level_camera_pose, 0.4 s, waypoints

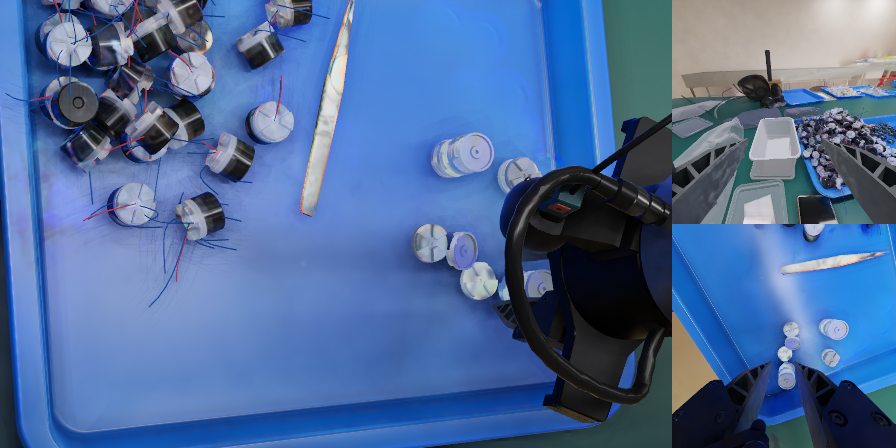R 429 687 48, 0 100 -1, 34 1 94, 25. L -9 529 203, 7 26 96, 100 2 -8, 83. Camera 726, 43 90 10, 90 -43 0
R607672262500600499534501594025 L498632301507526596600502492083

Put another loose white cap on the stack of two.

R607678262500600500531500595025
